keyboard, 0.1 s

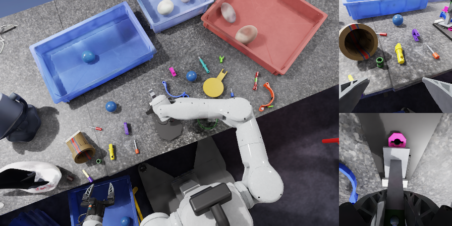R -69 1161 343, -17 93 32, -85 3 -52, 20. L -328 1130 -84, -3 59 81, 100 -2 5, 79. Camera 1257, 0 97 24, 100 0 0

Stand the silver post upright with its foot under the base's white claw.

R> a1 x20
